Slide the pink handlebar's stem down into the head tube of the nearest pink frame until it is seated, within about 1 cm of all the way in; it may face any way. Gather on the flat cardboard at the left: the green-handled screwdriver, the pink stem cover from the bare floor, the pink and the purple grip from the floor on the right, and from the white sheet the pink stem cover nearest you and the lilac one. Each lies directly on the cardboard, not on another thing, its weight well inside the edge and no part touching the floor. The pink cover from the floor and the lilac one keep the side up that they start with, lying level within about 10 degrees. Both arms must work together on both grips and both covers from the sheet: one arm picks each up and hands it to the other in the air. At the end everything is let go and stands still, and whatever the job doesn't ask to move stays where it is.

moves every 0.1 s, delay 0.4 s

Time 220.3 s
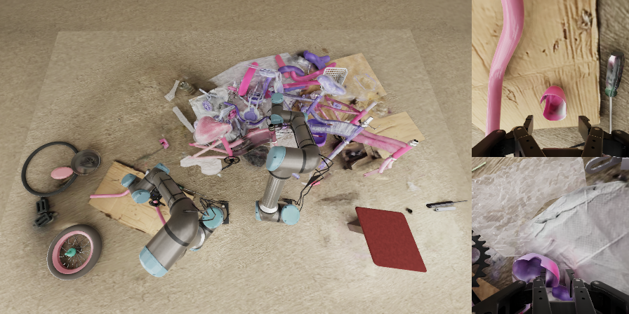C575 R591804398527596491406529519032 L392795250542584465564501577069

hold
hold
hold
hold
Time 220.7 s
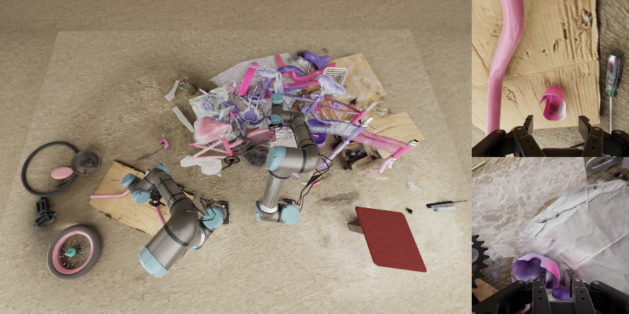C575 R592804398527596491406529519032 L392795250542584465564501577069

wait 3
R499499500501500500468
R499500500501500500468
R499500500501500500468
hold
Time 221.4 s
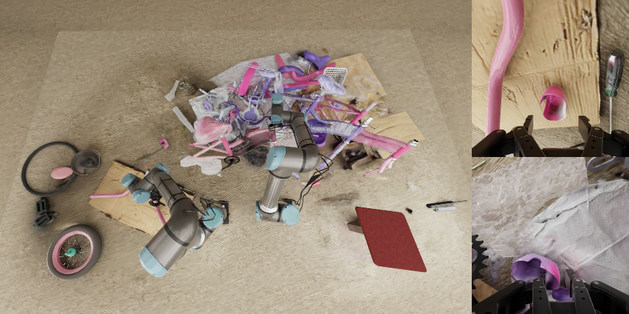C575 R592805398528596491406529519032 L392795250542584465564501577069

R499499499500500500482
R499499499500500501487
R500499500500500501487
R500499500500500500487
